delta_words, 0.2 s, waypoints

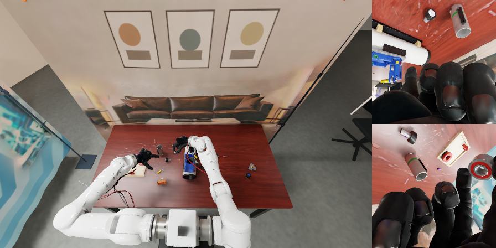R -95 1003 554, -52 51 -69, 49 -48 -73, 23, tips -52 -138 167, -24 -165 160, -30 -151 102, -14 -149 95, -3 -130 70. L -266 1037 493, 39 91 -16, 38 0 93, 74, tips -57 112 204, -35 196 198, -1 133 118, 2 131 100, 14 126 83. Camera 1282, -1 77 63, 100 2 0

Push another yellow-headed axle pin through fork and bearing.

R right 34 up 12 away 15 tipnear 6 tipleft 6 close 8t500500500i500499500l500500500 L open 2t501500500i500500500r500500500l500500500
